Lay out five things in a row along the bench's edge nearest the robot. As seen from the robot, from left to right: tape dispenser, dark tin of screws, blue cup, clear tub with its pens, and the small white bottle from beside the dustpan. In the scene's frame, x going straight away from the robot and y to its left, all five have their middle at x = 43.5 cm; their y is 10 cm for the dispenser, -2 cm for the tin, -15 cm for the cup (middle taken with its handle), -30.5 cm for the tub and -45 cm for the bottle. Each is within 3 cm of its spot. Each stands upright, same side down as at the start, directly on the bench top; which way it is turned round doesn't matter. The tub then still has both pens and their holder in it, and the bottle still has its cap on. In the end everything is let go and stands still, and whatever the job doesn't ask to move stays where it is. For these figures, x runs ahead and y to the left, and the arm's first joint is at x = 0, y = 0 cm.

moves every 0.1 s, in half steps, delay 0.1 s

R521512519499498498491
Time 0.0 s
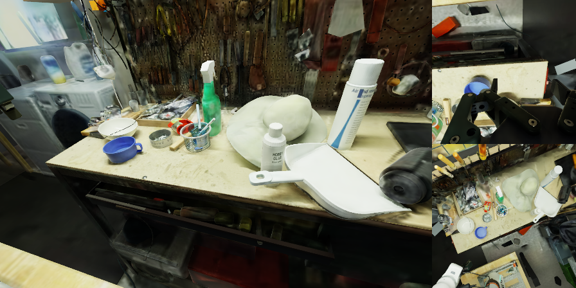C533 R366540354503599510407499536088e348458230

R542522538496498498491
R577540569493496495479
R605552595491494495486
R621560613486492496474
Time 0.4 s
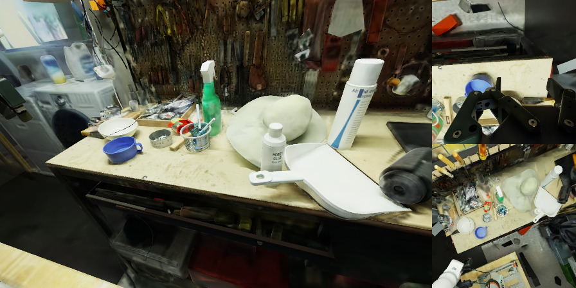C533 R373545359505599510407501536068e349454239

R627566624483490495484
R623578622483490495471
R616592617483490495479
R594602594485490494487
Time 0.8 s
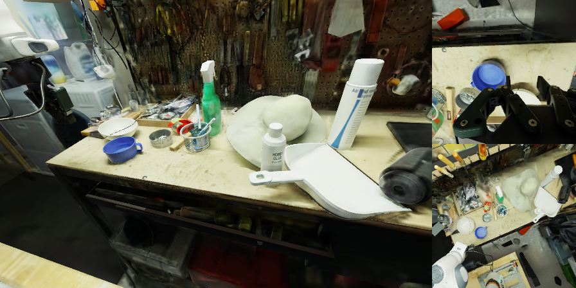C533 R389555373508600504406506533040e355447262

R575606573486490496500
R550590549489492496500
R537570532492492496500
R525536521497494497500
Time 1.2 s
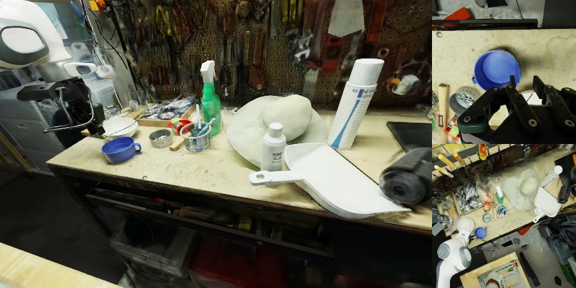C533 R397571380509600497405509529036e362446282

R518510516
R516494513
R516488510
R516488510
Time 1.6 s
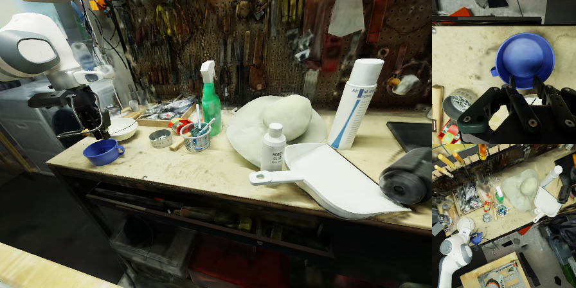C533 R398574382509600497405510528036e364446286

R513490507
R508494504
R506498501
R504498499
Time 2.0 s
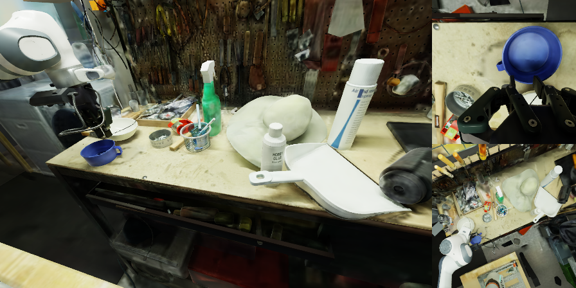C533 R399573382510599497405510528036e364446286

R503498500
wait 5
R474500493
R446502487
R414504480
R389506472
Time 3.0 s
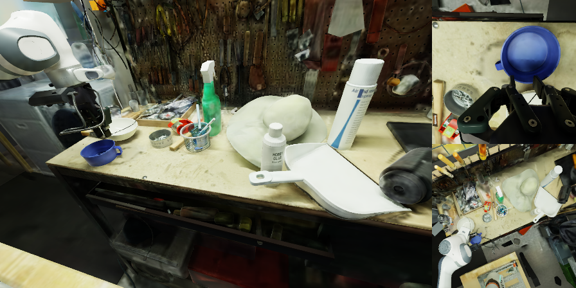C533 R395573383510599497404510526036e363446286

R397514468
R415522469
R449536472503506500500
R474548477501506502500
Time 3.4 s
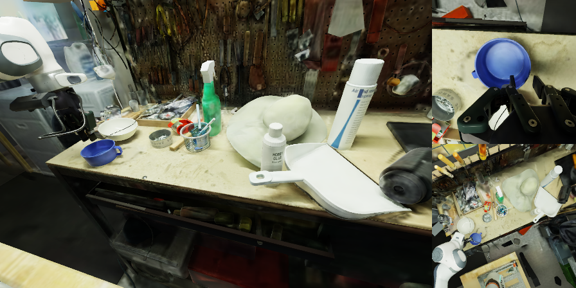C533 R383576381511599497404511525036e361446285

R488554482501506502500
R493560488500506500500
R495548491500506500464
R496534493500506500464
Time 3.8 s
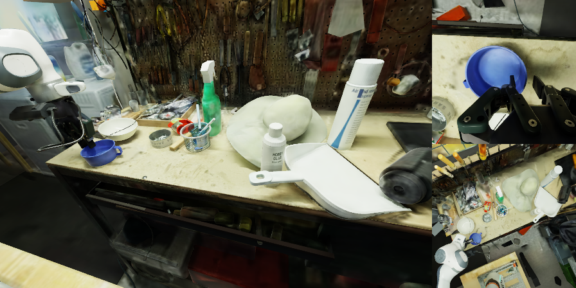C533 R382582379510599497404511525034e361446287

R498520494500506500466
R498512494502506499475
R498508494502506499484
R498508494502506499493
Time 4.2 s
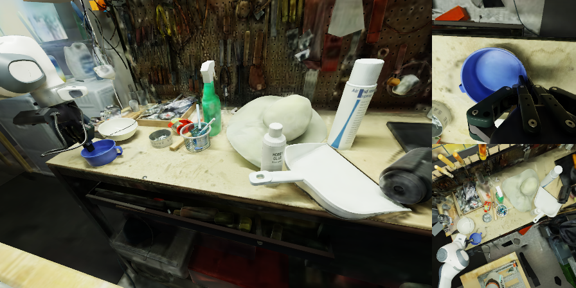C533 R382584379510599497404511526006e362447289

R496508493500504500494
R496510493500504500494
R496490493
R496470493
R496462493
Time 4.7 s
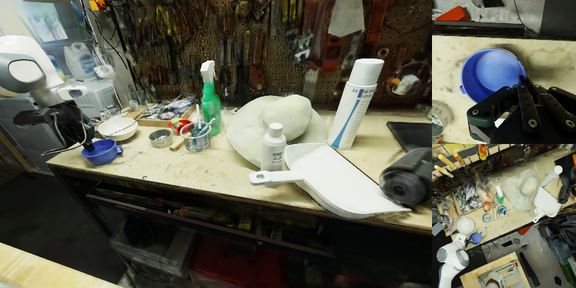C533 R382583379510599498404511526006e362446288

R495458491
R493466488
R491476486
R490486488
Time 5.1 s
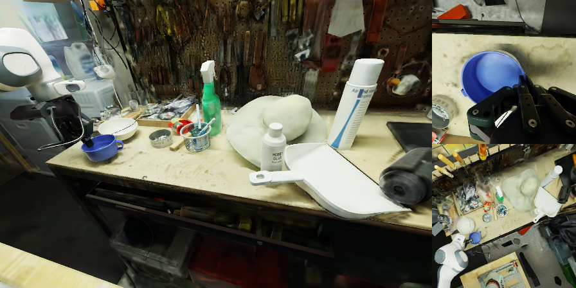C533 R383579380512599499404512526005e361446286

R489492486
R487494487497504503495
R487494487498504504495
R487494487498504504495
R487494487498504504495
R487494487
R487494487
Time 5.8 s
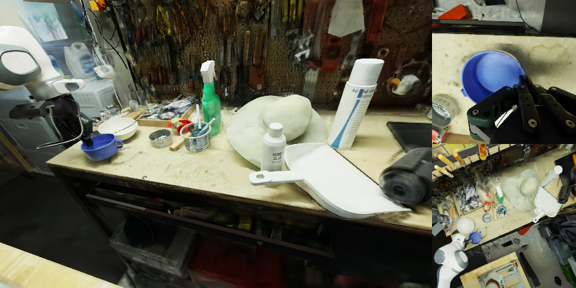C533 R383579380511599499404511527005e361446285

R490494488
R491494489
R492496491
R494500492
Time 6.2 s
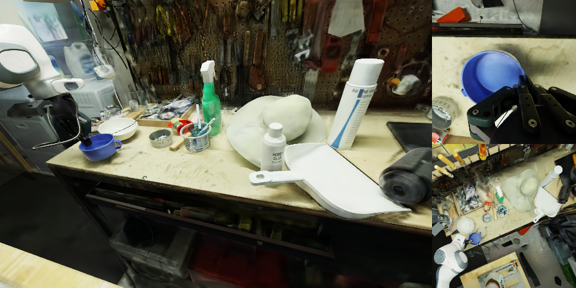C533 R383578379510599498405510528005e360446284

R494502492
R495502494
R495502494
R495502494
R495502494
R495502494
R495502494
R496500495
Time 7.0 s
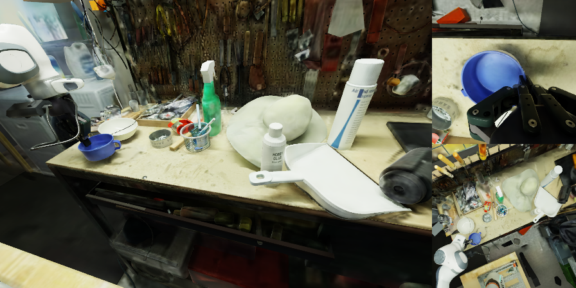C533 R382578378510599498405510528005e360446284

hold
hold
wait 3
R532500495
R565500488
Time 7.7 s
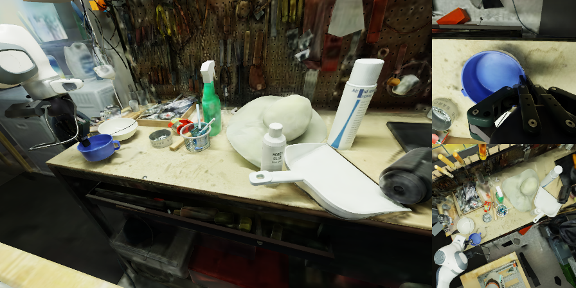C533 R382578378510599498404510528005e361446283

R614500479
R653500473
R663504473
R662508477
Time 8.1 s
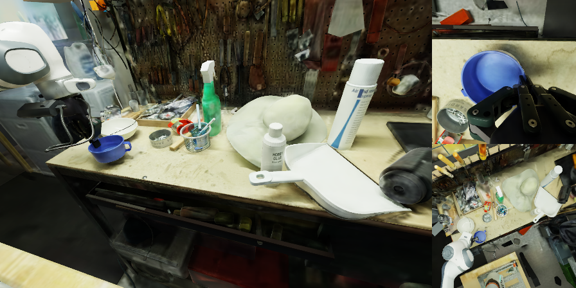C533 R399578373508600497405509528005e363446283

R614522495
R573536507
R540544517499496496495
R525548521499496496495
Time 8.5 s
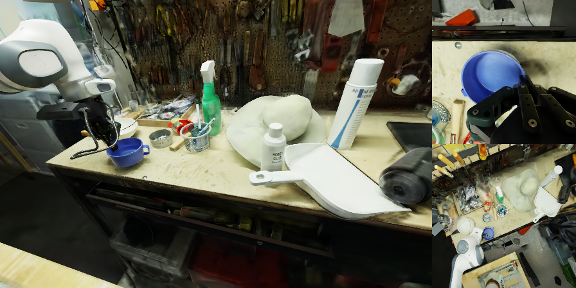C533 R411580370508600497405508529005e366446284

R522544521
R522542521
R524532519
R524524519
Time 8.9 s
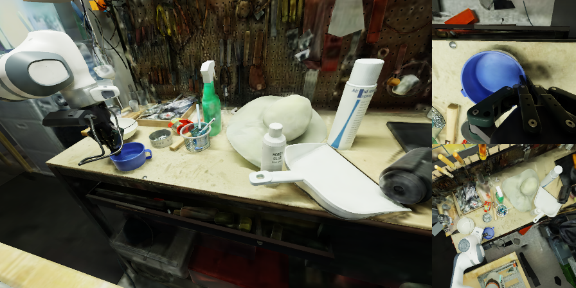C533 R411583370508600497404508528005e367447287

R522524518501500494531
R522524518501500494531
R521522516501500494530
R521518516501502494520
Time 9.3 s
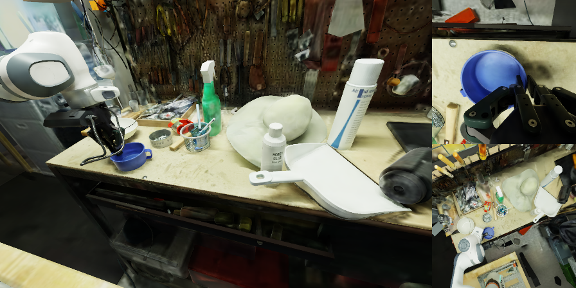C533 R411584370508600497404509527024e367447287

R521512516502502496512
R522508518
R522508518
R521508516
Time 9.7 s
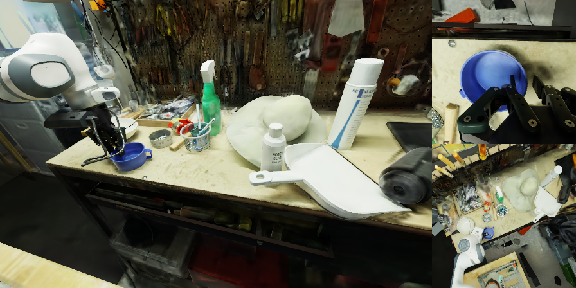C533 R411584371508600497404509527036e368447288

R521510516
R520510515
R520510515
R520510515
R520510515
R520510515
R520510512
R516510510
R511508507
R507504505
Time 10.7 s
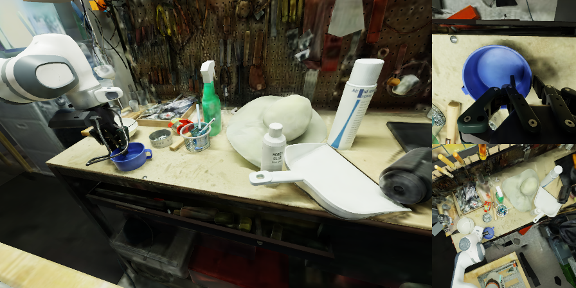C533 R413585372509600498404510527036e368447290

R505502503
R504502502
hold
hold
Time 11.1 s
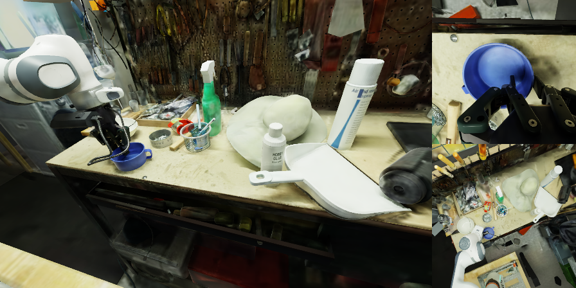C533 R414585372510599498404510528036e369447290

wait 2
R494476502
R485452504
R485424507
R479402506
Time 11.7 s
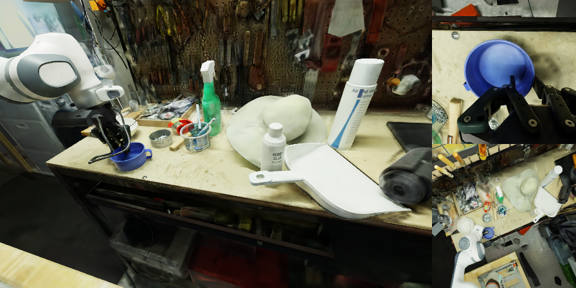C533 R415583374511599498405511528036e368447289

R505398535499500506500
R531404563500500510500
R559438591500498516500
R580470611500496518500
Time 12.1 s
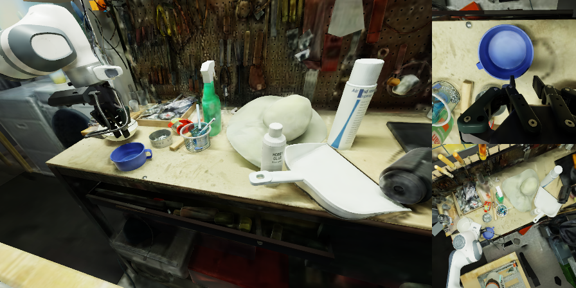C533 R419568381511599500405510529036e368447288

R580512611498496520500
R574542607496496521500
R550558580497496518500
R527558558496496514500
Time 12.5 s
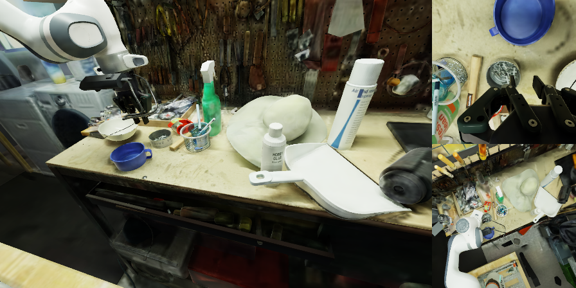C533 R432570395505600501405504530036e375451300

R505538535496496511500
R494516521499494508500
R487498513501494507500
R484490508502496509500
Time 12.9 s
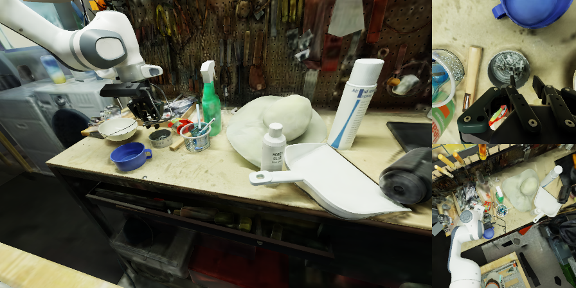C533 R435576399503600499405503529036e379455307

R483488504502496509500
R481490502501496507500
R483492501501496507500
R483492501501496507500
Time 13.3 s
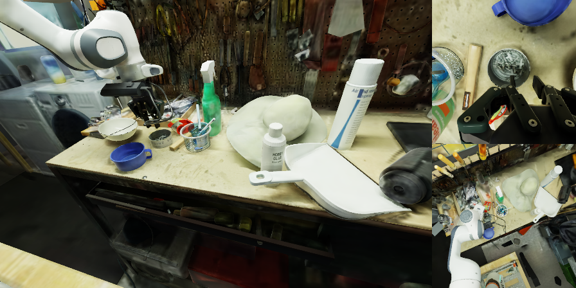C533 R435576399503600500405503530036e379455308

R483492501501496507500
R483492501501496507500
R483492501501496507500
R484492500499496506500
R486492499
R489494499
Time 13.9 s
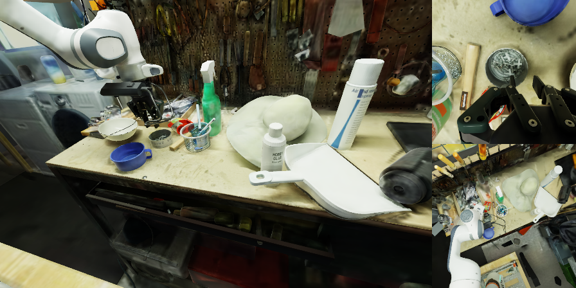C533 R434575399501600500404501528036e379455308

R490494498
R490496498
R490494498
R490494498
R490494498
R490494498
R490494498
R492494499
R493496498
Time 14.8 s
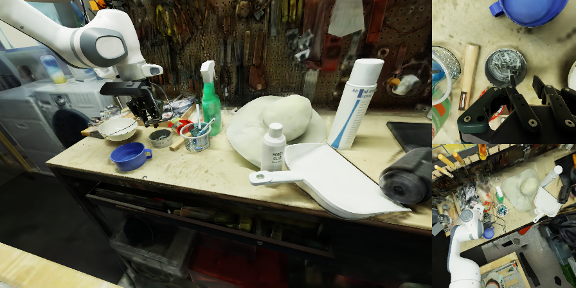C533 R434575399500600500404500528036e379455308

R494498499
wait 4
R492528494
R484556490
R486572489
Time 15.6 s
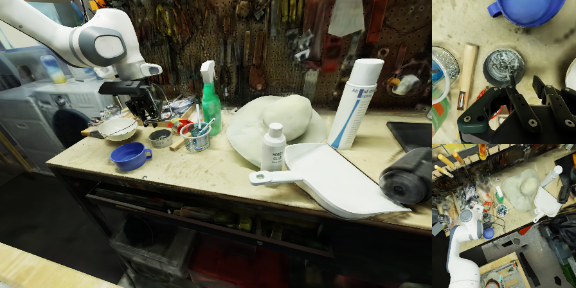C533 R432576399500600499404500528036e379455308

R491580495
R498564501504502499464
R502542506504502499464
R504524507503502497467
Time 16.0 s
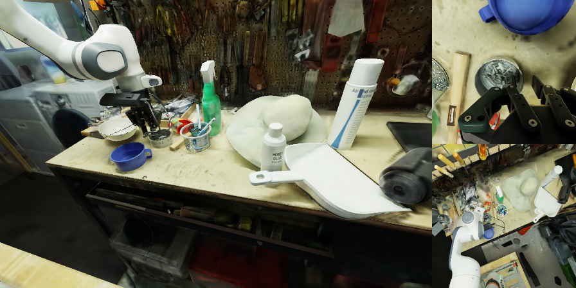C533 R430585397499600498404499528024e380457310

R505514506503500497476
R506512508505500496485
R505512506505500496494
R505512506
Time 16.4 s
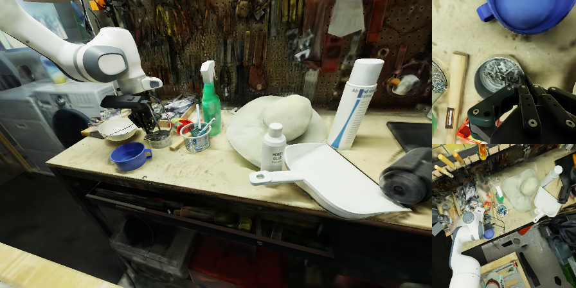C533 R430585397499600498404499528004e380457310

R505514506
R505488506
R505464506
R505444506
R504426505
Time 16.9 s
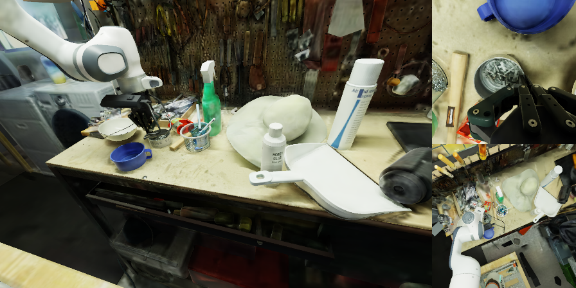C533 R431583398499600499404500528004e379456309

R503428500
R502436499
R502456499
R503470500
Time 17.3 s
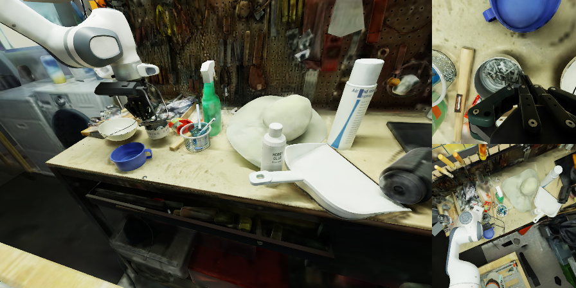C533 R430573398500600501404499528004e377454305

R504486499
R506492501
R506496501
R507496502
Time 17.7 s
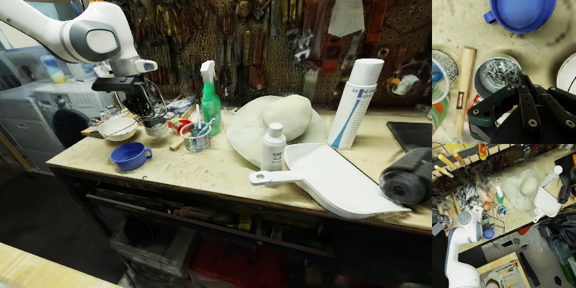C533 R430571398499600501404499528004e377453304

R507496502
R507496502
R507496502
R507496502
R506496501
R506498501
R504500499
R504500499
R504500499
R504500499
R504500499
R504500499
R504500499
R504500499
hold
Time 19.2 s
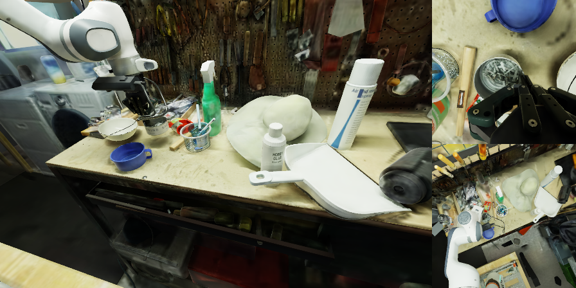C533 R431571398500600501404500527004e377453304

hold
hold
hold
R465500492
R431498484
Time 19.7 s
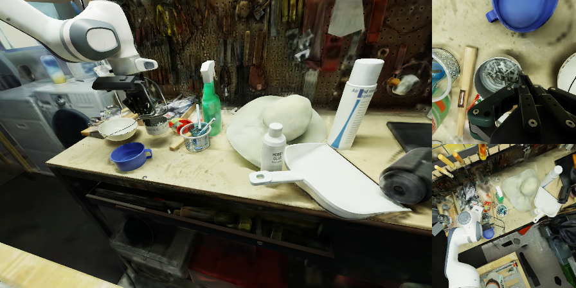C533 R431571398500600500404500527004e376453304

R379496469
R340492455
R322488433
R319486418
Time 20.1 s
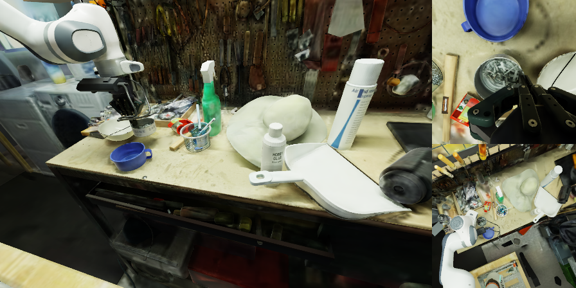C533 R412571396499600498404500528004e371450299

R334496403
R347508395506500498496
R388540410507502496496
R423570431509502498496
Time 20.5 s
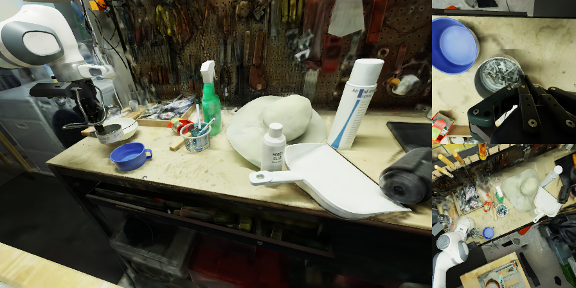C533 R388571384500600497404501527004e364447288

R462580456507502499496
R483578475506502501496
R495562491
R497550500
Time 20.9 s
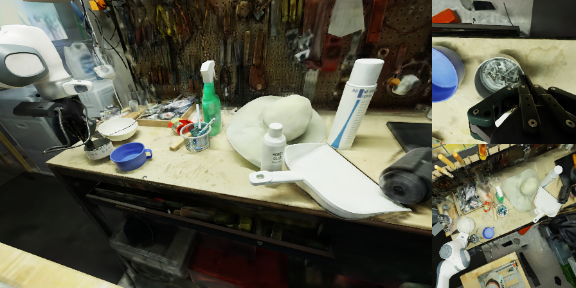C533 R383581379500600498404501527004e362446287

R500542503
R500538503
R501530502
R500524500
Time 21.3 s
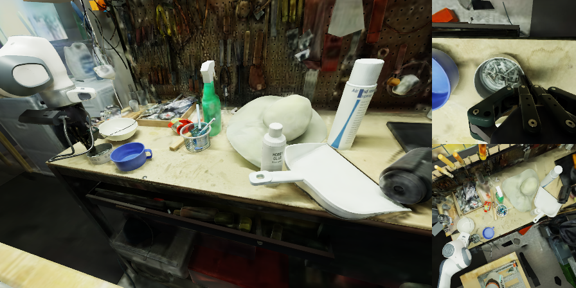C533 R383585379500600498404500528004e363447290

R500524500504500499528
R500524500504500499528
R500522500504500499527
R500518497504500499518
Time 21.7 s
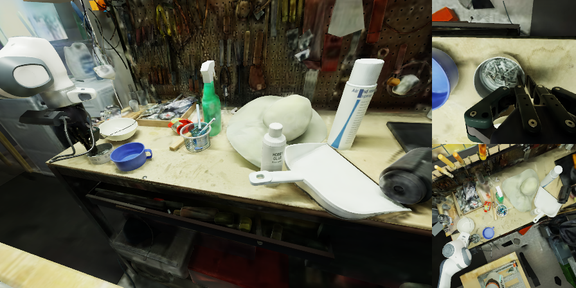C533 R383586379500600498404500527023e363447290

R500512497504500499510
R500508497
R500508497
R500508497
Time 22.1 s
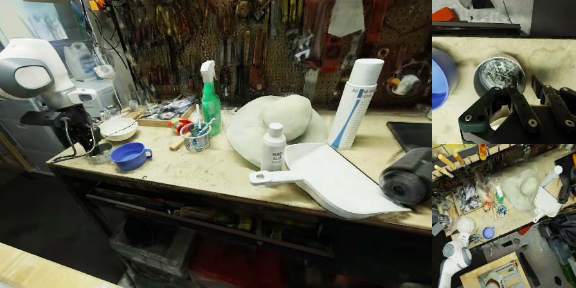C533 R383586379500600498404500527032e364447291

R500508497
R500508497
R499508496
R499506496
R499502496
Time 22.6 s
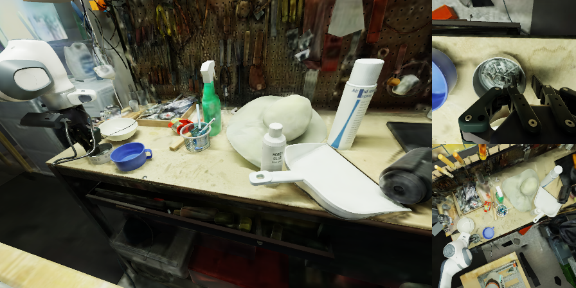C533 R383587379500600500404500527032e364447291

hold
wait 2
R496470501
R490442503
R491396502
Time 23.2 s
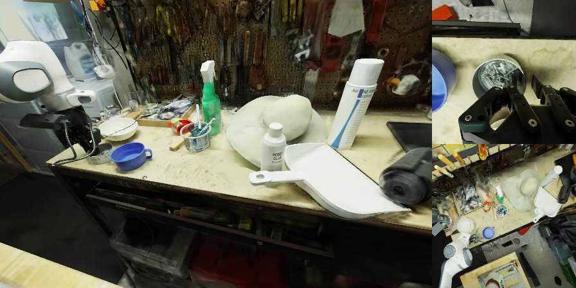C533 R383586380501600501404500527032e363447288

R492358499498498501500
R534346498497482500500
R573352498499466498500
R626398496499458498500
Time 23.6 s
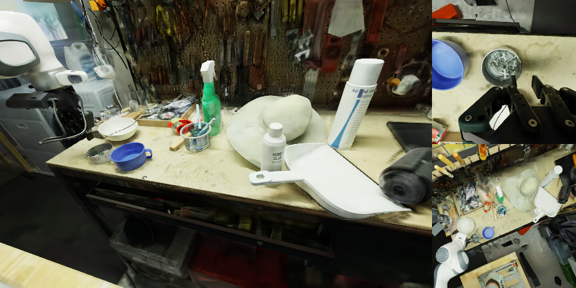C533 R386567380503600501402502522032e361445279

R664442495497456500500
R684480497494456499500
R687498502493456501500
R687506511492454499495
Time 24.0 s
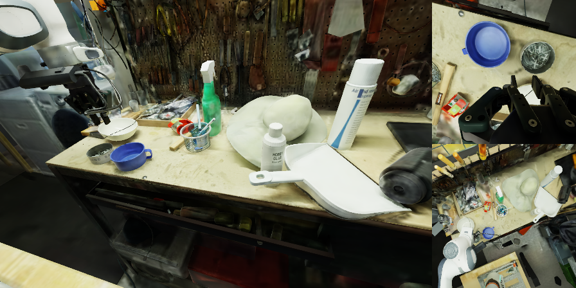C533 R412559378505600504400505502032e363445276

R689506519492454499495
R689508524493454498495
R694508526493456498500
R679520527494456499500
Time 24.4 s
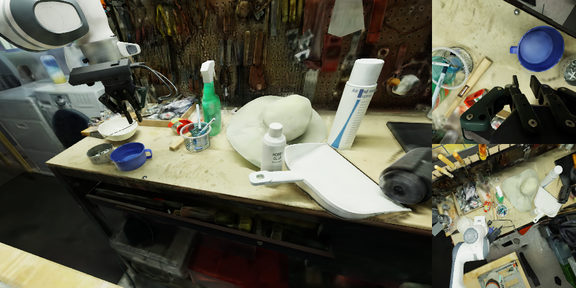C533 R440559377507600503402507482027e370447286

R665530528496458501500
R619544529497468503500
R582554531500478503500
R544542531500486503500
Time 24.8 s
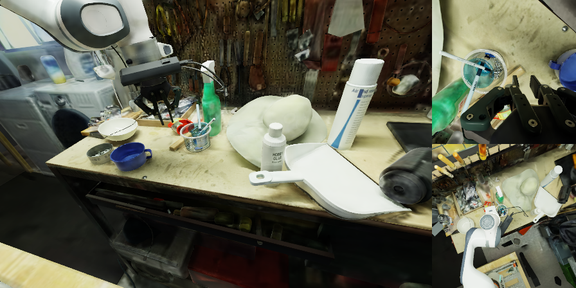C533 R460563378508600502406508467027e378450295

R521526529501490504500
R512510524503494503500
R508500522503494503500
R505498519503494503500
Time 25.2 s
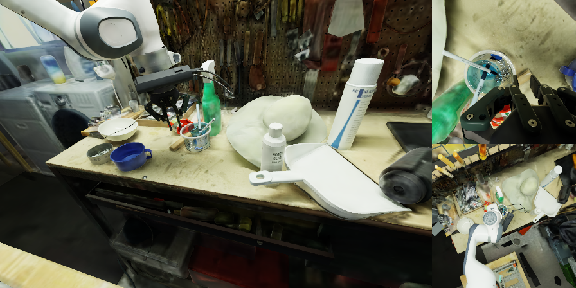C533 R462567379508600501407508465027e381452299

R504498517503496503500
R504500517503496503500
R503500516503496503500
R503500516503496503500
R503500516503496503500
R503500516503496503500
R503500516503496503500
R503500516
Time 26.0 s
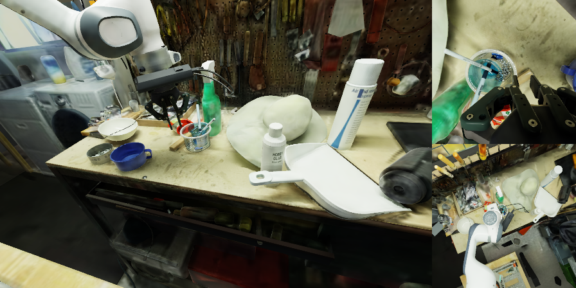C533 R462566380508600502407508464027e381452299

R504502512
R502504506
R501504504
hold
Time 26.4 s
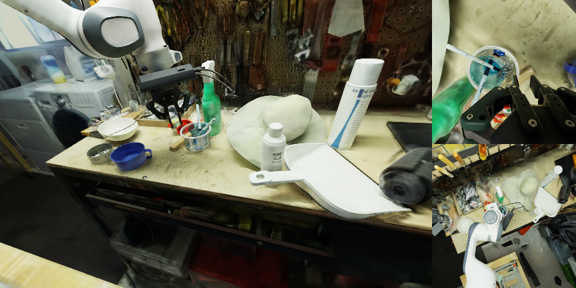C533 R463567381507600503407508463027e381453300

hold
hold
hold
hold
hold
